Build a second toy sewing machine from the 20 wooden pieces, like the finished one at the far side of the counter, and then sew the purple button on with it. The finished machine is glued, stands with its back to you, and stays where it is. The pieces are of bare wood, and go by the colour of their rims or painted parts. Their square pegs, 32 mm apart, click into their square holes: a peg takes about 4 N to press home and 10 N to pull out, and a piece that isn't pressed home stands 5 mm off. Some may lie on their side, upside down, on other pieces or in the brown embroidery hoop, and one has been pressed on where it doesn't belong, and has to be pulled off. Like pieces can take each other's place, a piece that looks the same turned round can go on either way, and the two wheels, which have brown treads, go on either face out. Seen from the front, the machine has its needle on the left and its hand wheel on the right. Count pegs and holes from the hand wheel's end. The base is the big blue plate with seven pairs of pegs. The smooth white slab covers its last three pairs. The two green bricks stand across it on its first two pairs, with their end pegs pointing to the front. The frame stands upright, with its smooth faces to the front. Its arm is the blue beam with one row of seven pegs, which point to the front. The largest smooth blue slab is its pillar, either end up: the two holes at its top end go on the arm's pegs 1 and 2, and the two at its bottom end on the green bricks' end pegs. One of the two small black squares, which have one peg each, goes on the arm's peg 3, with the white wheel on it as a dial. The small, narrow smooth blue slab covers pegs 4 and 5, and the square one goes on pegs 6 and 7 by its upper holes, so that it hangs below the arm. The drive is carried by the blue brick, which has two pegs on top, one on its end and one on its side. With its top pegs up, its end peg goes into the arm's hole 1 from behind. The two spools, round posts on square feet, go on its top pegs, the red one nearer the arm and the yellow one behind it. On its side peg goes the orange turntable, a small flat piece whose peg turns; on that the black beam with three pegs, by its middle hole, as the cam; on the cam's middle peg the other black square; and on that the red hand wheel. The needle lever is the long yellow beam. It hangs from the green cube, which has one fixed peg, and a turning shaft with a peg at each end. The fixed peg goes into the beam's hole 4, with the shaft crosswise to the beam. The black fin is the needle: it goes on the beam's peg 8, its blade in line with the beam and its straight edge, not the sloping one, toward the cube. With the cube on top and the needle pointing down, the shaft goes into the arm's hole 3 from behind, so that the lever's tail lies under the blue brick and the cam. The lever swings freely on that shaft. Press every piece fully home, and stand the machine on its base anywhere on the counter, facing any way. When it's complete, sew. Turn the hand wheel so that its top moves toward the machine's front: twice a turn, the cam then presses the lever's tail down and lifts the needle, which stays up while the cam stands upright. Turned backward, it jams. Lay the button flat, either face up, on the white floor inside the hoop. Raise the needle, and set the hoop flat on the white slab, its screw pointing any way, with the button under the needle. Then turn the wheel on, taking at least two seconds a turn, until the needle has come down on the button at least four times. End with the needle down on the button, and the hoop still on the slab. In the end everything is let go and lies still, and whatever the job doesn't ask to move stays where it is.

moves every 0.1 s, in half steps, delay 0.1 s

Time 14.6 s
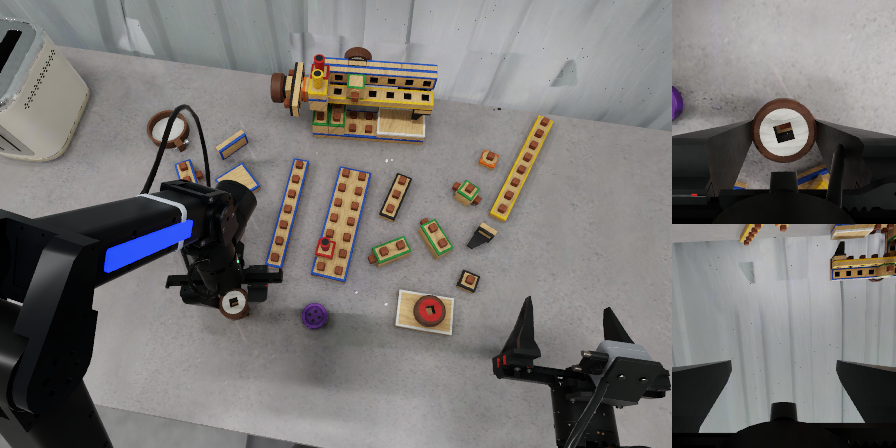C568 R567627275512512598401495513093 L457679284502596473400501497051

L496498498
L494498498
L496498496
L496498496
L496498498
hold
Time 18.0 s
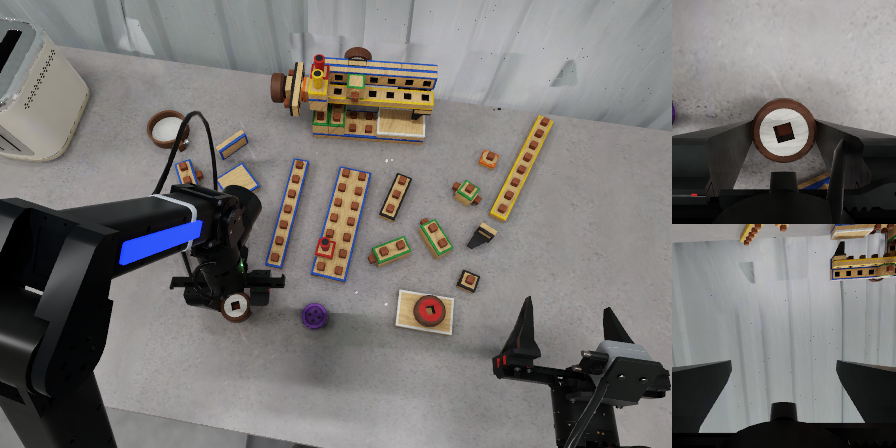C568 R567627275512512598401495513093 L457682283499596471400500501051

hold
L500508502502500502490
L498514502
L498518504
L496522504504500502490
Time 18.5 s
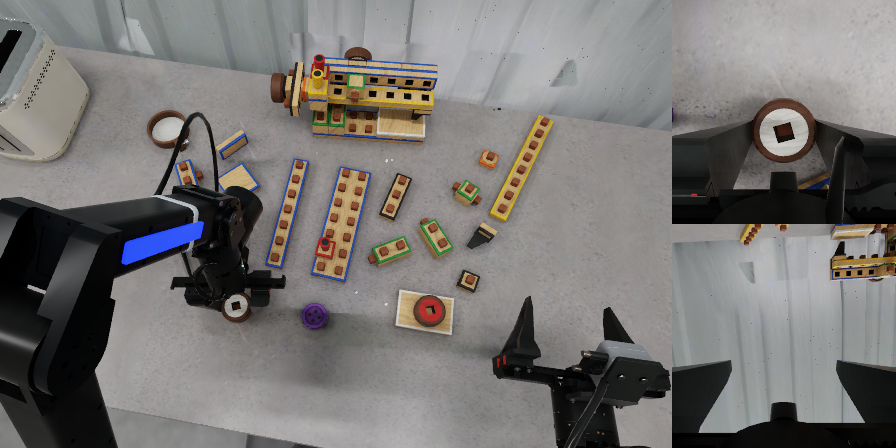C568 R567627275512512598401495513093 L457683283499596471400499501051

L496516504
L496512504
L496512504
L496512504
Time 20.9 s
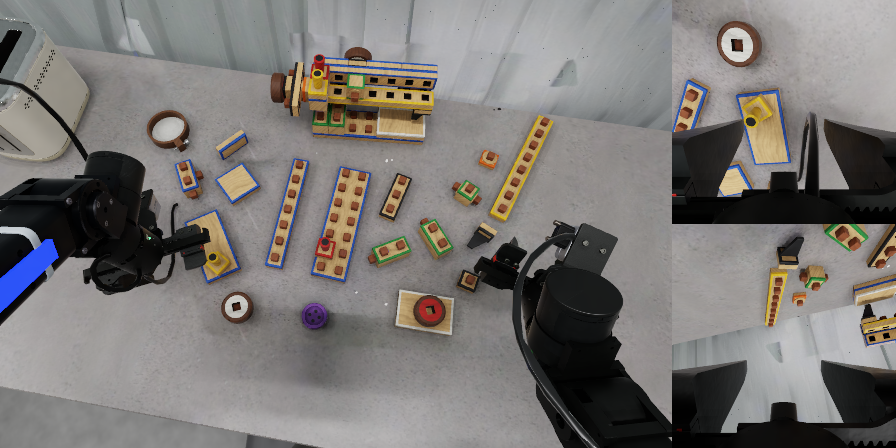C568 R566642298526558577410487541063 L435658293510599508406512469070

R488616567478528497493 L422446509546466497500
R490622557480524495500 L436454506540472499500
R495614540486520493500 L458466505528482500500
R500604530489518493500 L472474508520488501500
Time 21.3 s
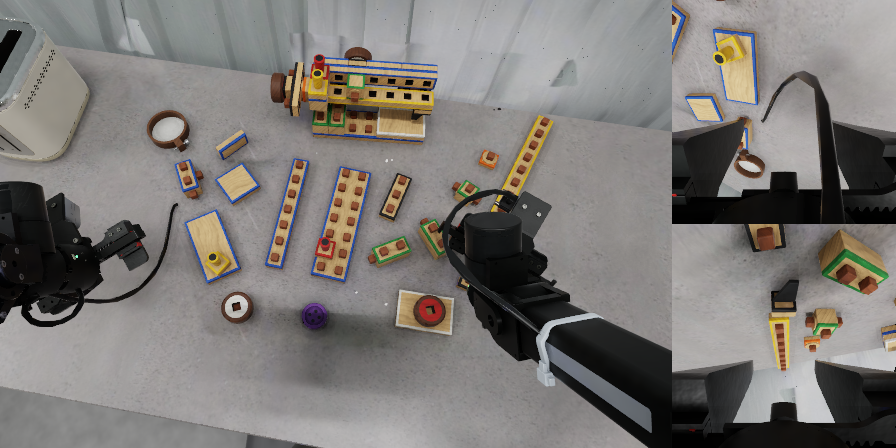C568 R562664310536570562416496554054 L421649293506594534414523454070

R509572521494514494500 L489484509512494499500
R515546515498508496500 L497488508508498499500
R513520509 L499492508506500500500
R510510501 L499492508506500500500
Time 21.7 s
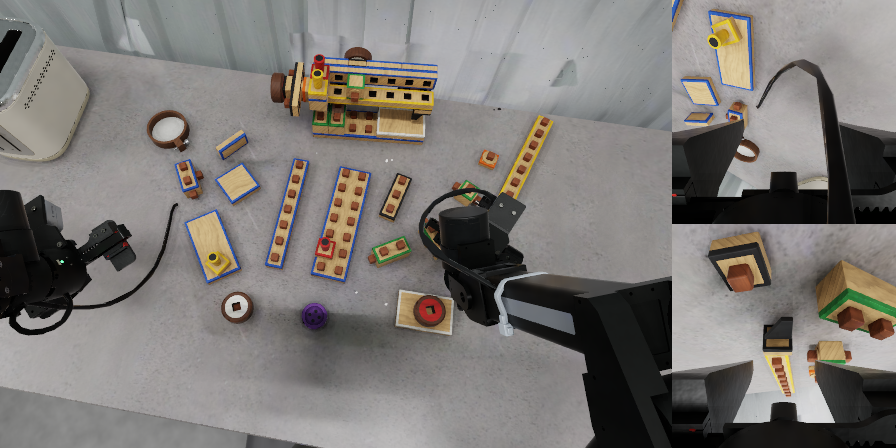C568 R562676314541571557419499559054 L419648293504592539416524452070

R508506497 L499492508506500500500
R508506495 L501492510506500500500
R506506496 L501494508
R506506496 L500496504
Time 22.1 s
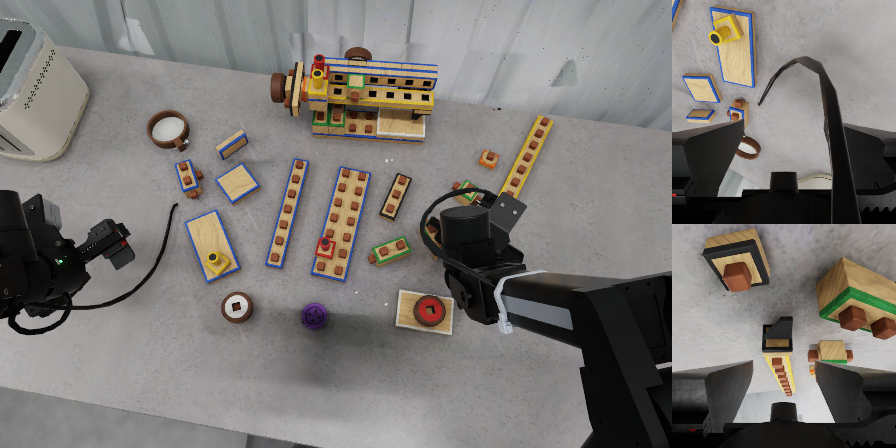C568 R563677315541571557419499559054 L418647293505592540416525452070

R506504496
R504502498
hold
hold
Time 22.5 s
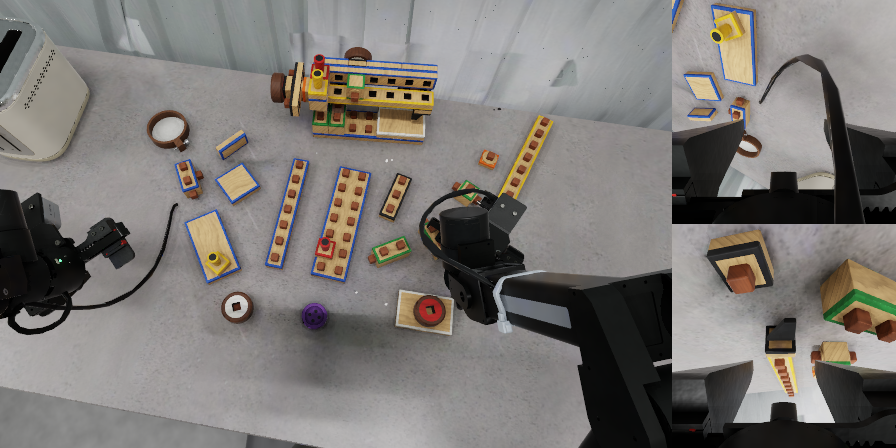C568 R563677315542571557420500560054 L419647294505591541416526452070

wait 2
R506510506
R511518513
R515524519
R512526525
R507520522
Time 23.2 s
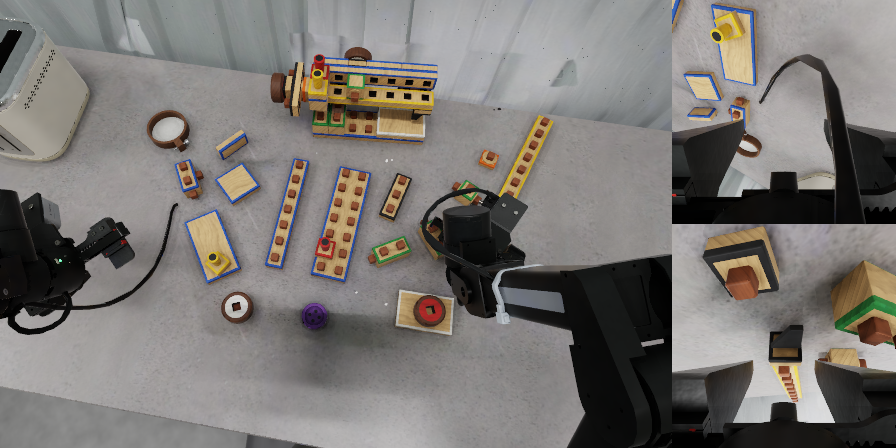C568 R566681316544571555421502561054 L419647294505591541416526452070

R503514516
R499506510502496504460
R496502506500496504460
R496500504500496502460
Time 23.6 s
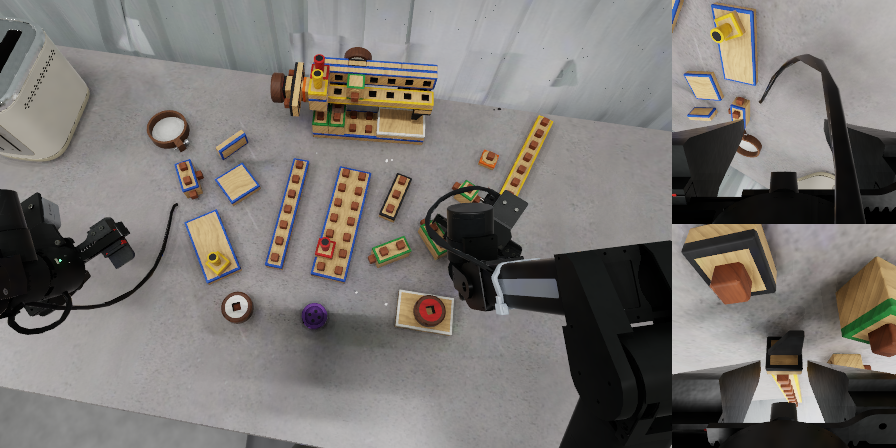C568 R567683319543571556420501560036 L419647294505591541416526452070

R496500502500498502470
R496500502500498502470
R496500502500498502470
R496500502
R496502502
R496500502
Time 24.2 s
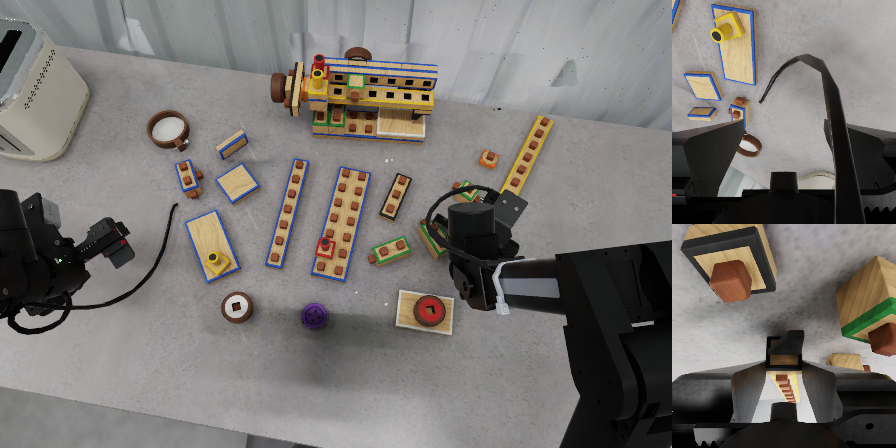C568 R567683319543571556420501560031 L419647294505591541416526452070

hold
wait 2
R500484500
R500466500
R505448514497510520490
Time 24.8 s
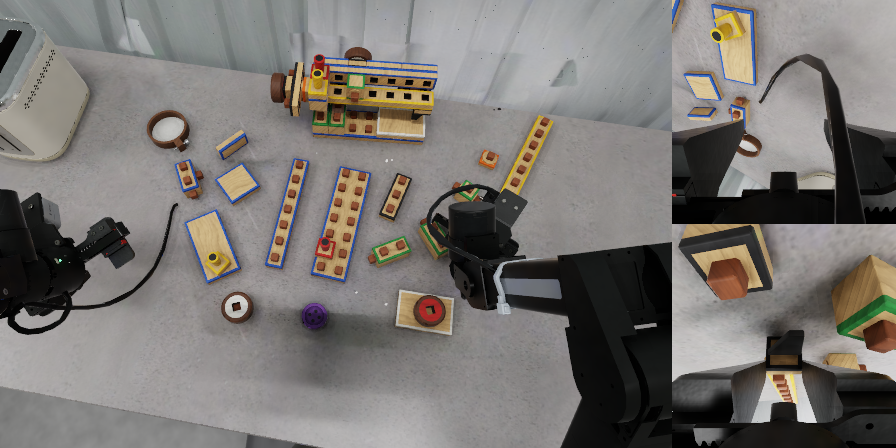C568 R566682319541572556419500559031 L419647294505591541416526452070

R508446524495520540490
R512470527490534567490
R511500519483544583490
R509514507478552592490
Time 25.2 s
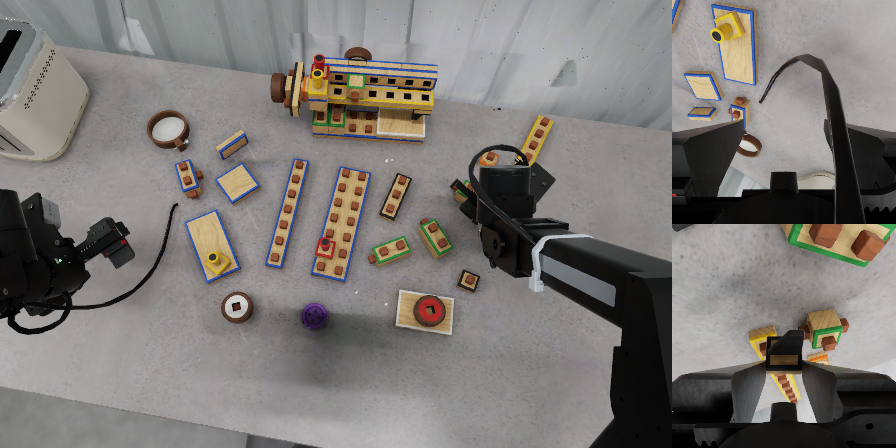C568 R568673326525582551430479568031 L419647294505591541416526452070

R506514500476556592490
R506506498474558588490
R508500497472560588490
R512494497470560586490
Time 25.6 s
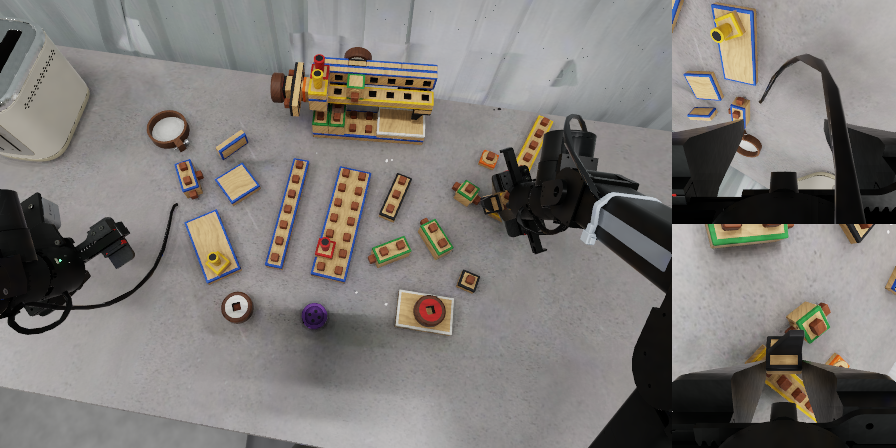C568 R570673329488592537476461589031 L419647294505591541416526452070

R514490495468562586490
R516488497467560582490
R520490499467558582490
R518512497472546566490
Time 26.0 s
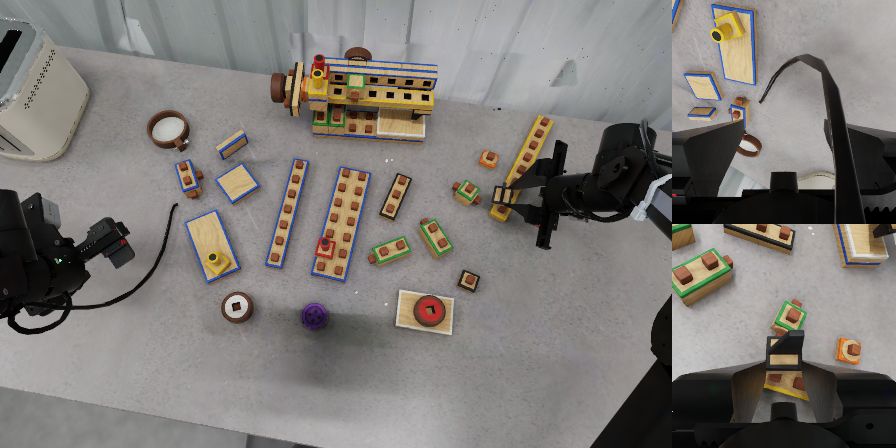C568 R574670331454582534529478593031 L419647294505591541416526452070

R514532493475536552490
R504540494484520529490
R496536496491508513490
R498522498
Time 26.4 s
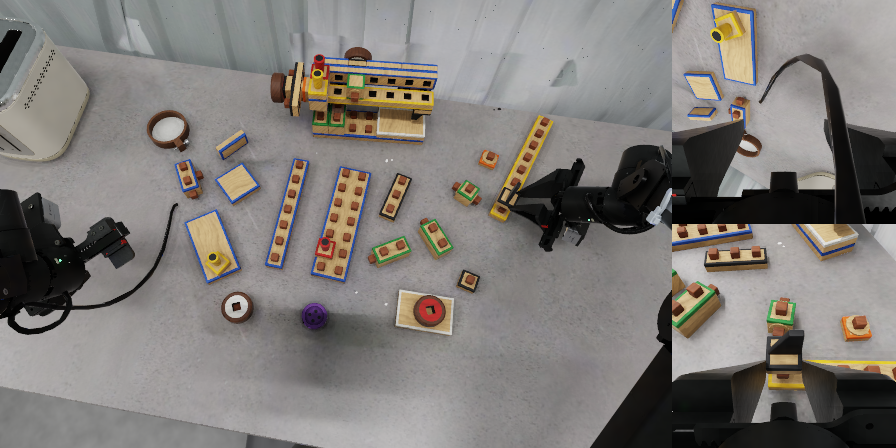C568 R577675330439571536550499587031 L419647294505591541416526452070

R498512496
R498506496
R498506496
R498506496
R498506496
R498506496
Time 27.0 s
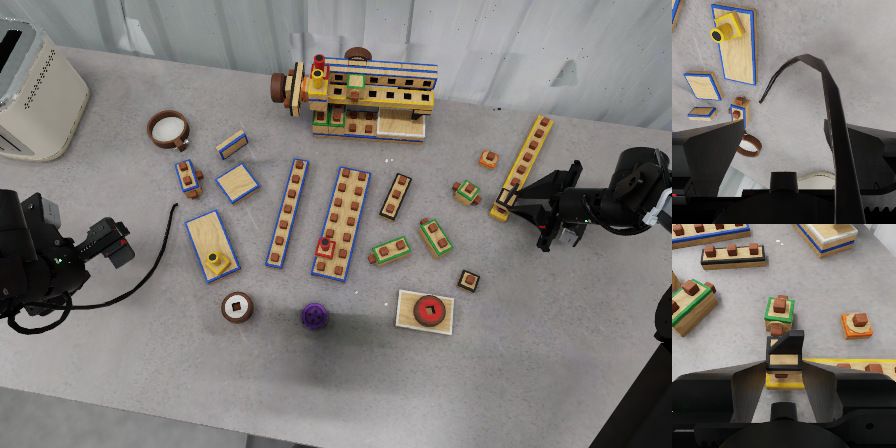C568 R577676331439570536550499586031 L419647294505591541416526452070

R500504498
hold
hold
hold
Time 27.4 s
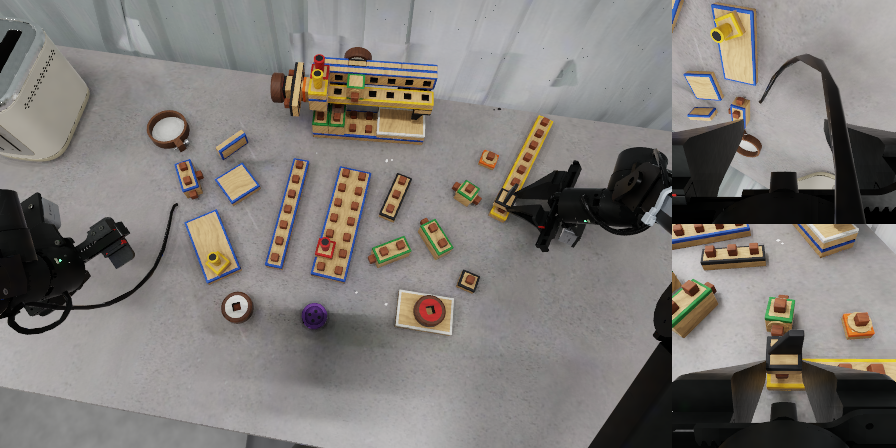C568 R577677331439570536550500586031 L419647294505591541416526452070

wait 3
R504500496
R510500493
R508502493
R506506496
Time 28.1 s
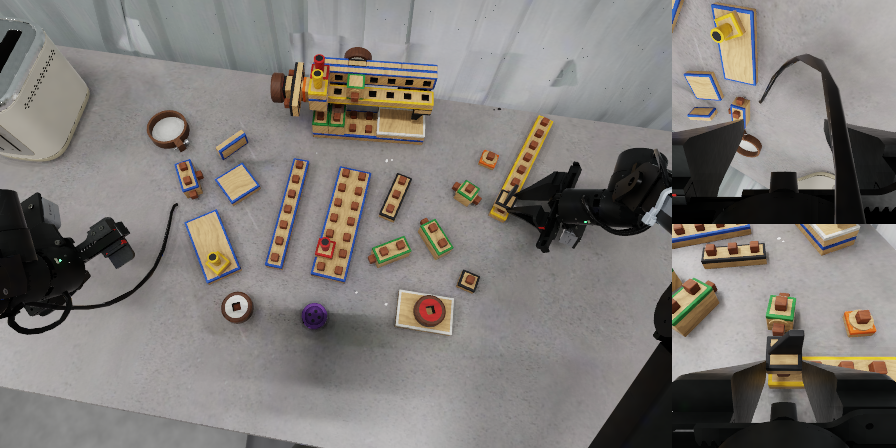C568 R577677330439571535551501586031 L419647294505591541416526452070

R504508498
R502508498
R502506500
R502506500
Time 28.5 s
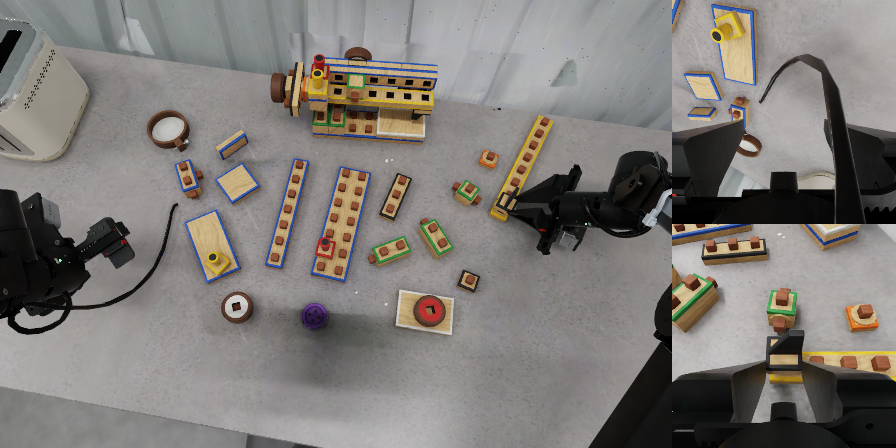C568 R578678329439571535551501586031 L419647294505591541416526452070

R502506500
R502506500
R502504500
hold
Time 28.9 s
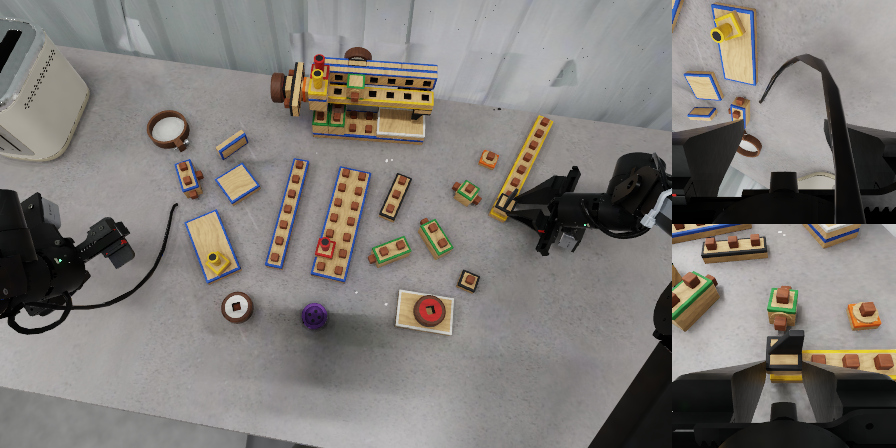C568 R578679329439571535551502586031 L419647294505591541416526452070

R502502500
hold
R502504500
hold
hold
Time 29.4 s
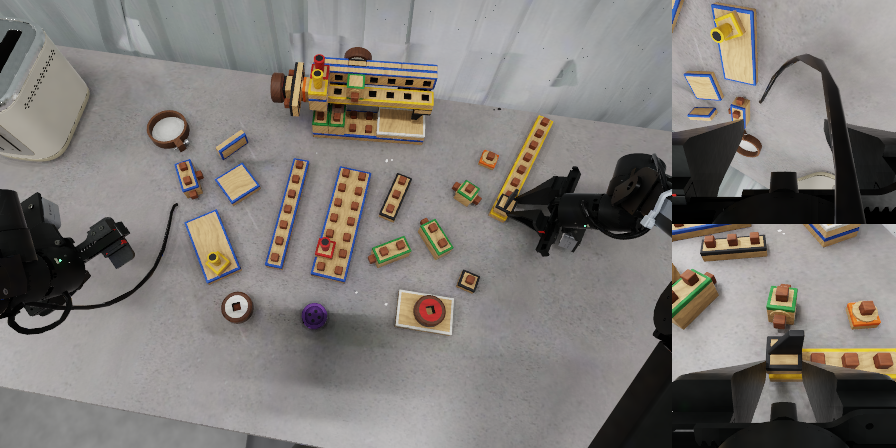C568 R578680329439571535551501586031 L419647294505591541416526452070

R500500500
R500502500
hold
hold
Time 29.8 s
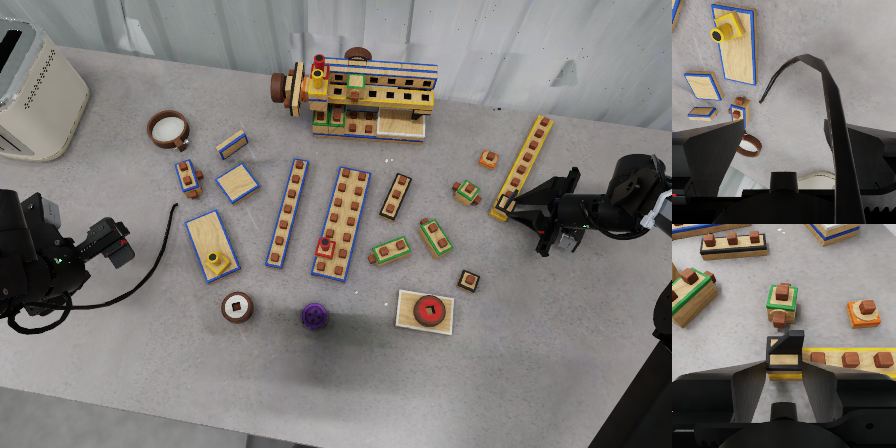C568 R578680329439571535551501586031 L419647294505591541416526452070

hold
R498502500
R500504500
R500506500
R500508500
R500504500
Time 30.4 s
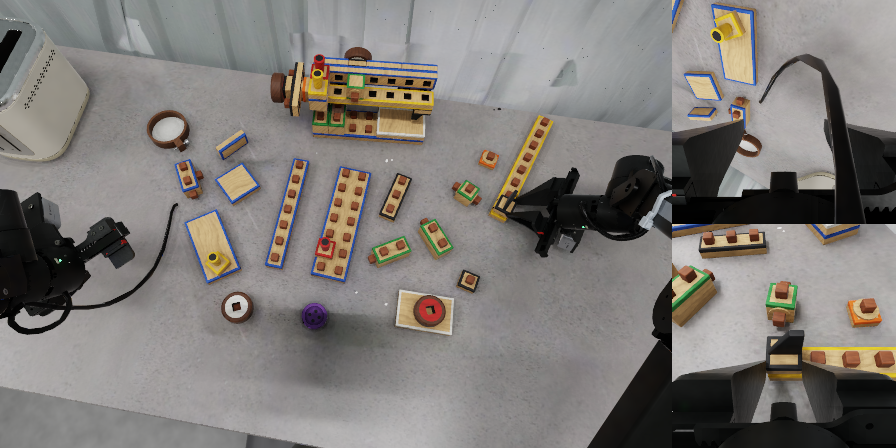C568 R578681329439571535550501586031 L419647294505591541416526452070

hold
hold
hold
R505518492494500496490
R509538481487502491490
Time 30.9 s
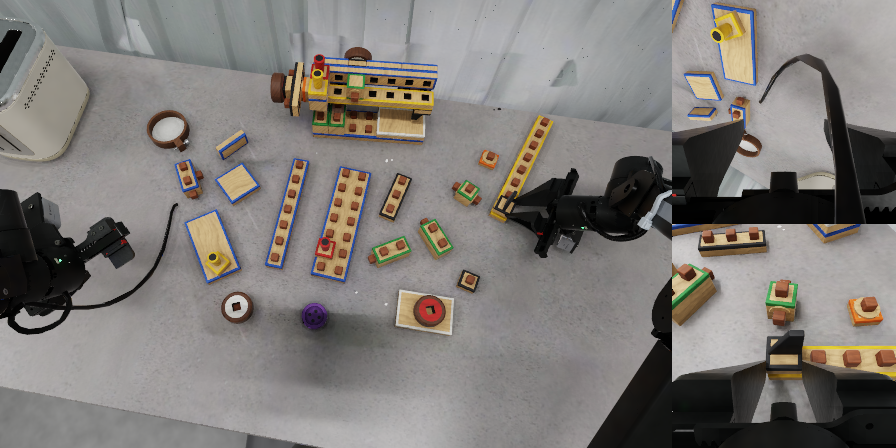C568 R578681329439571535550501586031 L419647294505591541416526452070

R514552473481502485490
R520566463477502480490
R520560465477502480490
R520556467479502479490
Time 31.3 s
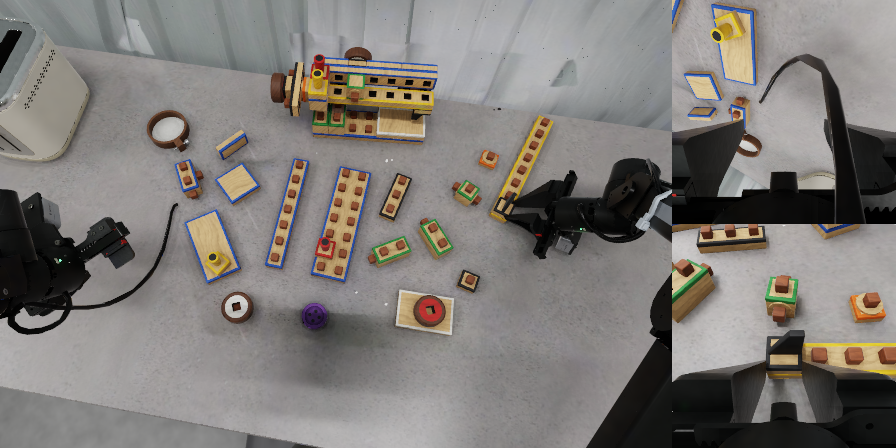C568 R578683329439571535551501586031 L419647294505591541416526452070

R520556467479500479490
R520556467479500479490
R520556467479502479490
R520556467479502479490
R520556467479502479490
R520556467479502479490
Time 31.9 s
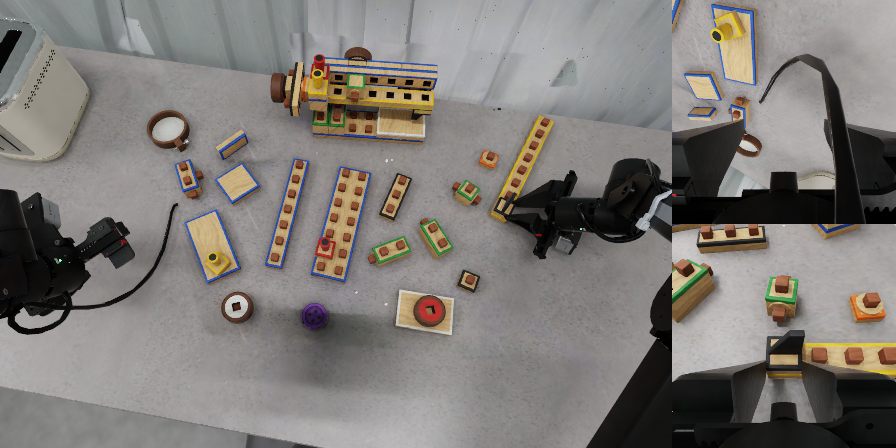C568 R578683329439571535551501586031 L419647294505591541416526452070

R520556467479502479490
R520556467479502479490
R509524485491500491490
R500490506502500500490
R498494504502500500514
R498498502500500500507
R510486495500500500507
R519472489
R545440481502496496500
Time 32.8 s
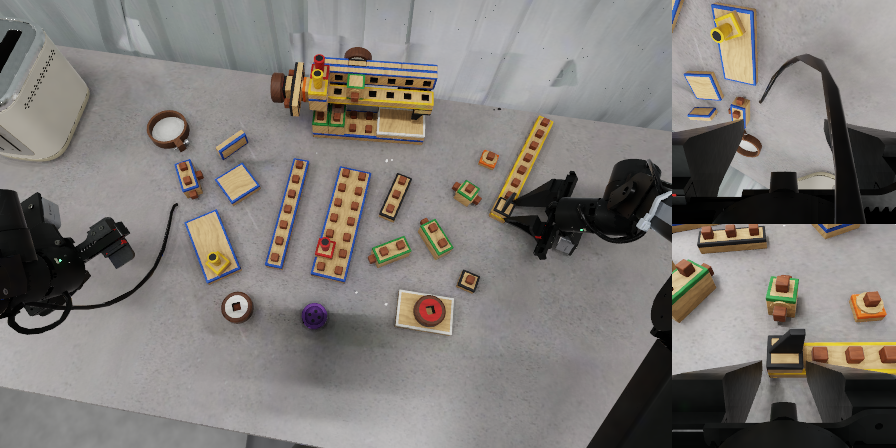C568 R579682328438571535551502586038 L419647294505591541416526452070

R565412480505490490500
R554406494512464467506
R532418504516438445506
R495444518520420435508
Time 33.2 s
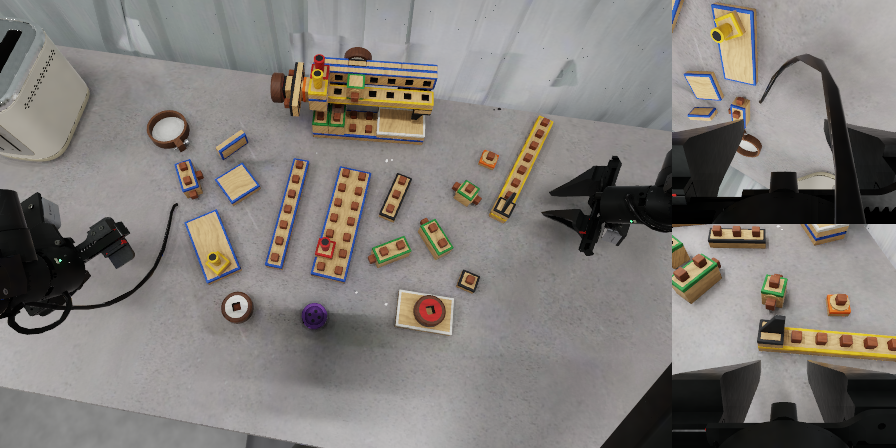C568 R590668328444576532540491591042 L419647294505591541416526452070

R478464528520414433505
R472482538518414433507
R473494544516414433505
R467504550513414431500
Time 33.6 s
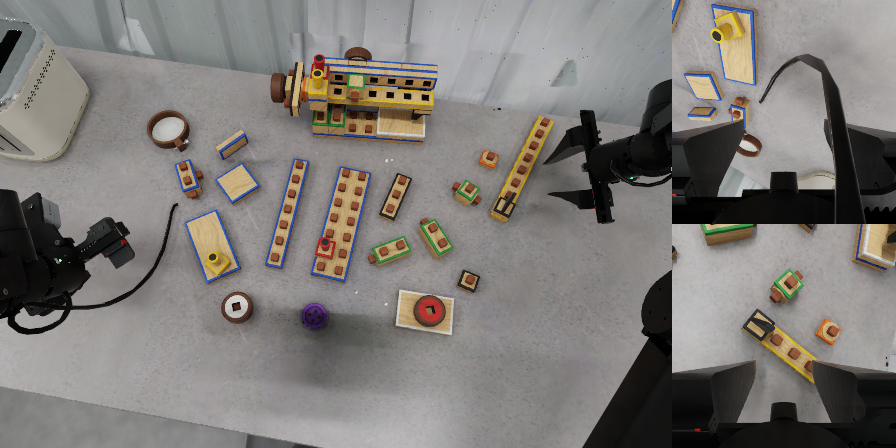C568 R586661335466592520482472594050 L419647294505591541416526452070

R464506557515414431500
R456524569513414431500
R453540581513414431500
R468570566509436447500
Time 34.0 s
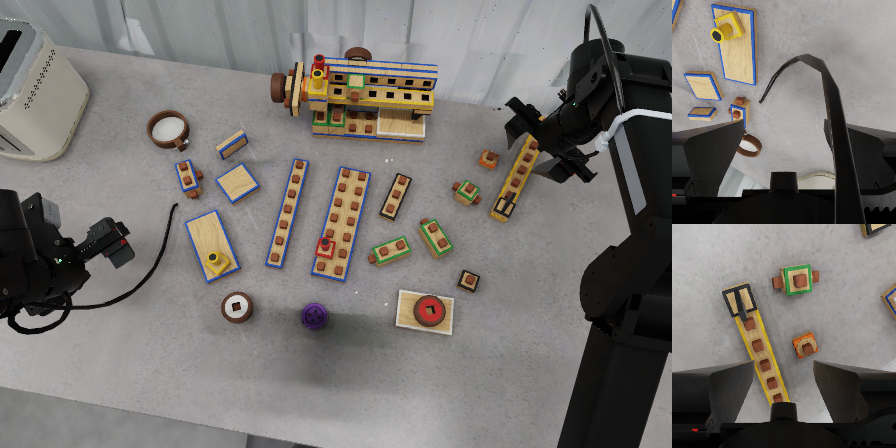C568 R577664346496598518427484566052 L419647294505591541416526452070

R485586549506458464500
R506568532505480480500
R516546523503492488500
R509514517506498494500
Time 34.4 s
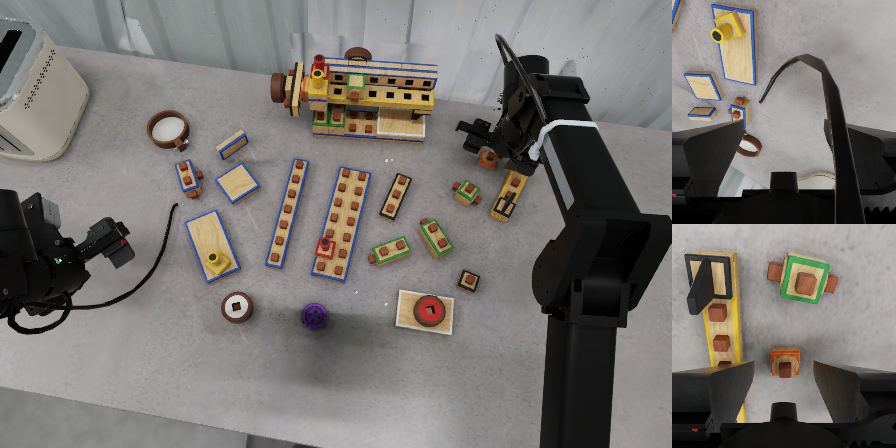C568 R572679353509598520411499545052 L419647294505591541416526452070

R505502512
R505496508
R505492510
R505492508
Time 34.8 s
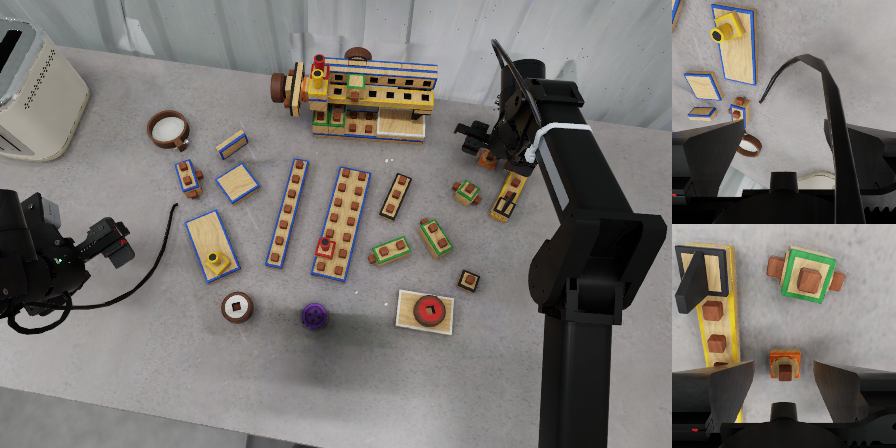C568 R573681353510597520410500544052 L419647294505591541416526452070

R505492508
R504494506
R502494504
R500494504
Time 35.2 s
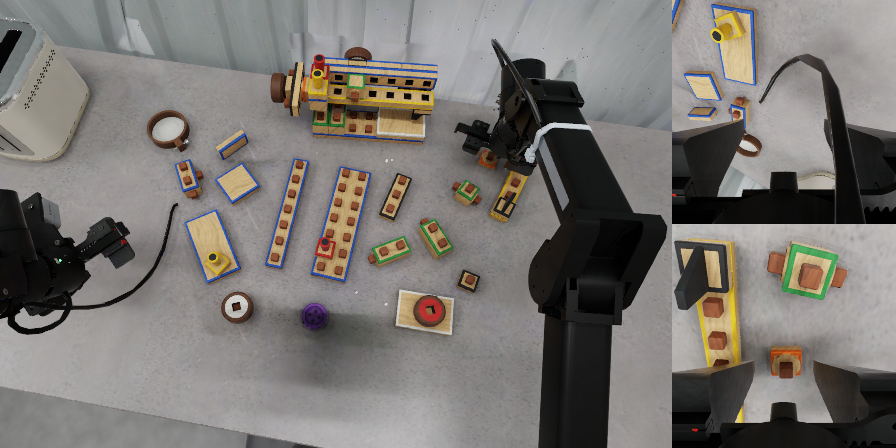C568 R573681354511597521410501544052 L419647294505591541416526452070

R500496502
hold
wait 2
R500512504
R500526506
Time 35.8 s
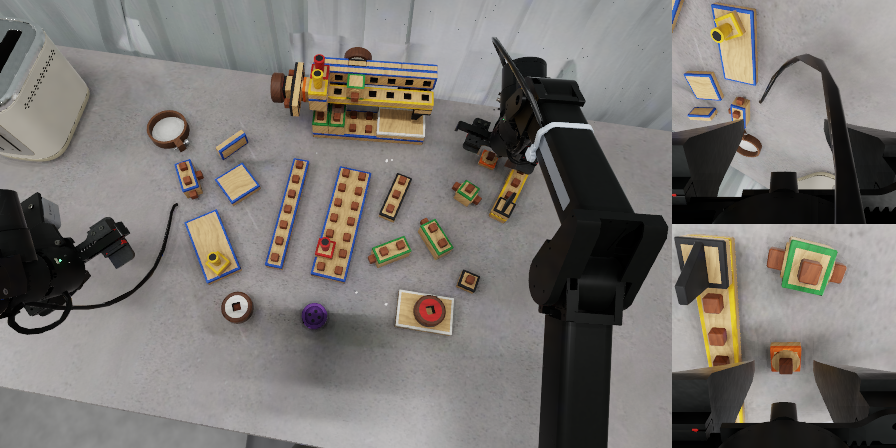C568 R573680355512597522410500544052 L419647294505591541416526452070

R500540506
R502550504
R502540504
R502530504
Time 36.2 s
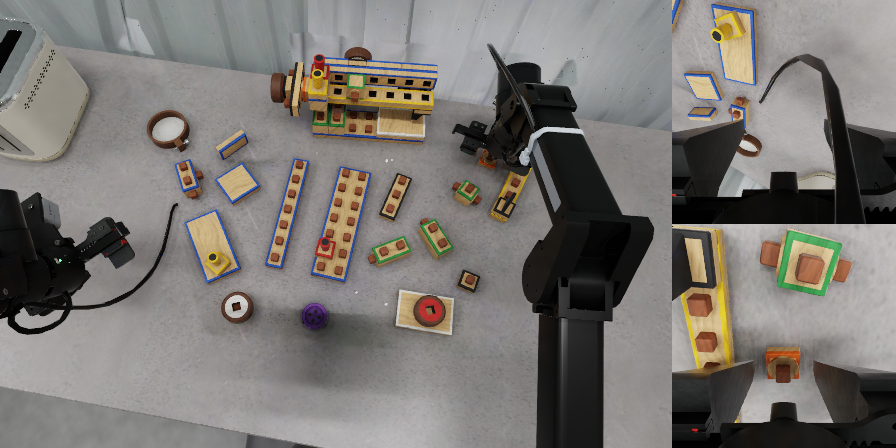C568 R573685356512597523410500544052 L419647294505591541416526452070

R502518502498500500460
R502514498498500502460
R500512494496500502460
R500512494496500502470
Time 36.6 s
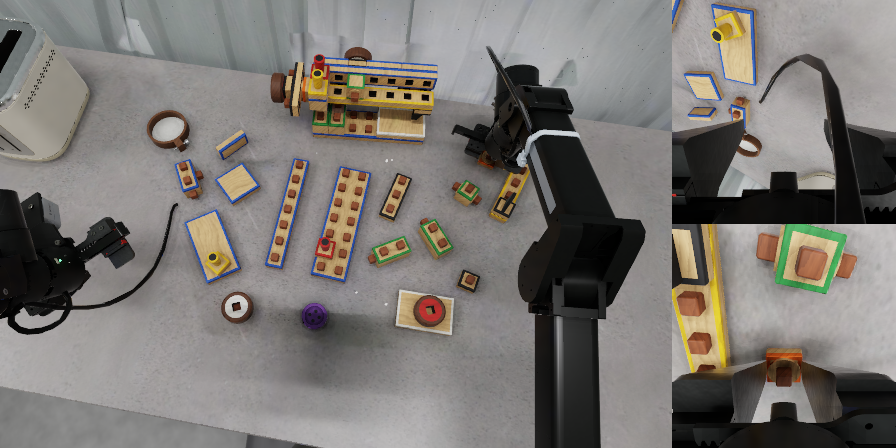C568 R574686357512597523410500544030 L419647294505591541416526452070

R500512494496500500470
R498512494498500502470
R498510494
R498510496
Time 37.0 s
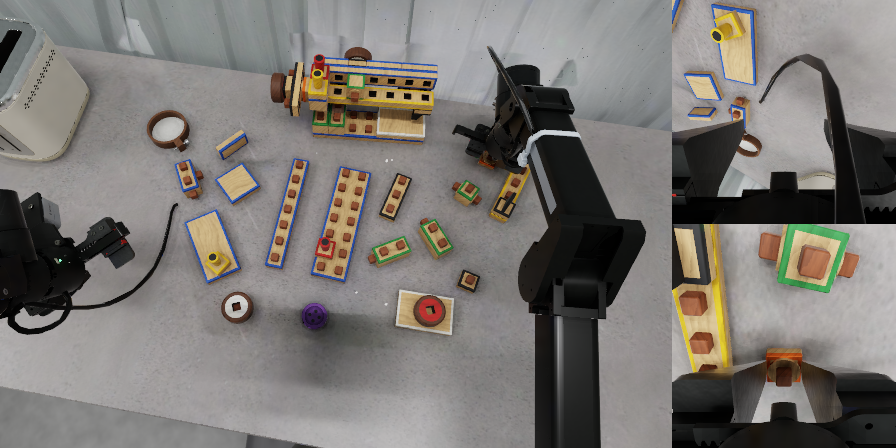C568 R574686357512597523410500545030 L419647294505591541416526452070

R498510496
R498510496
R498508496
R498508496
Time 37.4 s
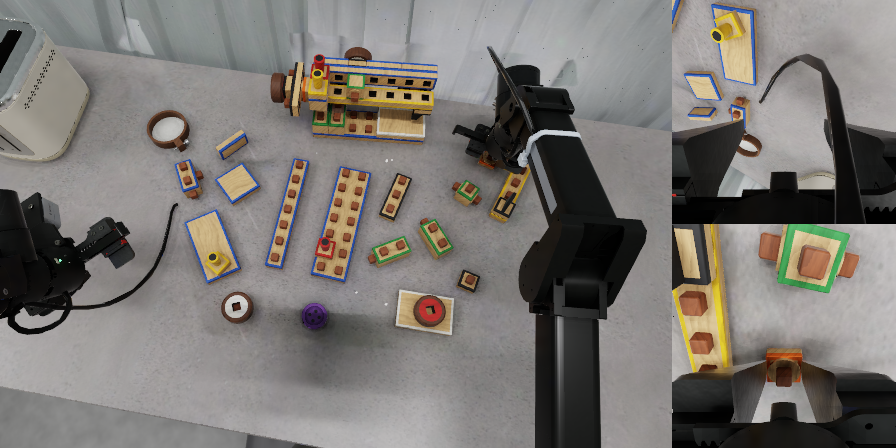C568 R574686357512597523410500545030 L419647294505591541416526452070

R498508496
R498508496
R498484500
R500460504502500500490
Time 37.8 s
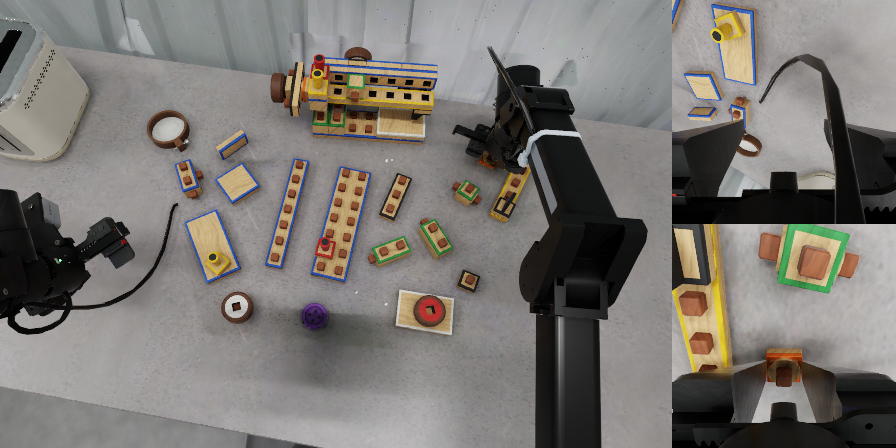C568 R574686357512597523410500545030 L419647294505591541416526452070

R500420498504492498490
R502380500508484495490
R503356486504450494490
R501362462495422492490
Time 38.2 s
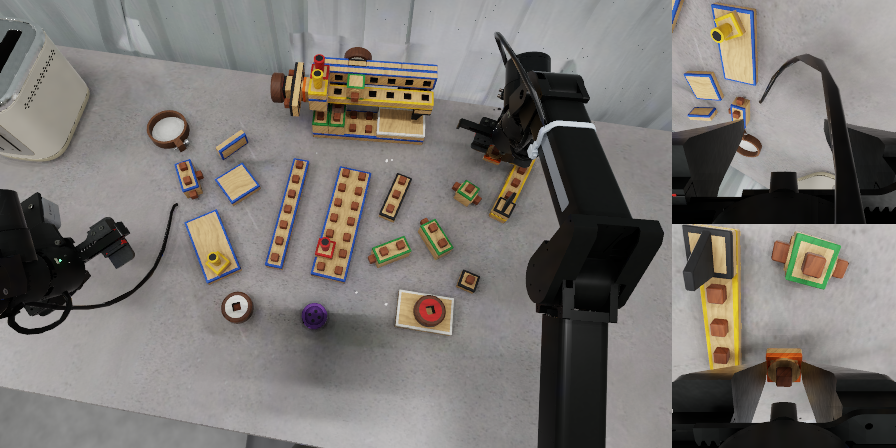C568 R574675355510597523407501537030 L419647294505591541416526452070

R500402438489402493490
R497432430488394495490
R491456428492390499490
R489468427494388500490
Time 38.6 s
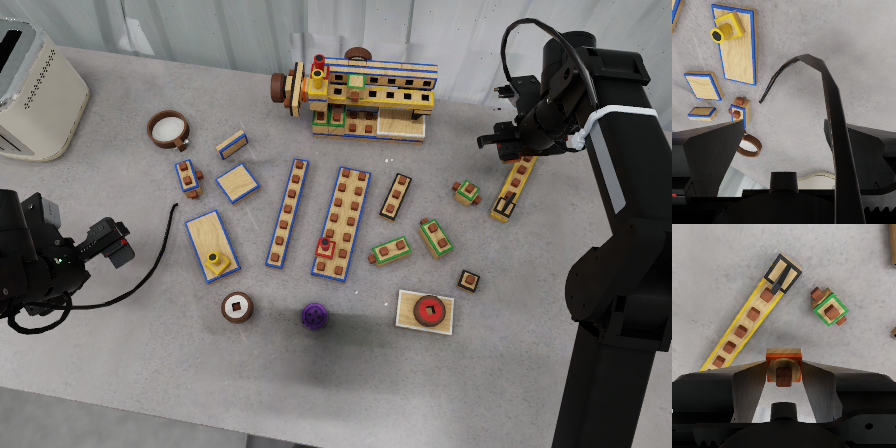C568 R574660341498599516404502472030 L419647294505591541416526452070

R485484425500388506490
R483496425505388508490
R481516425509390511490
R477530425513392515490
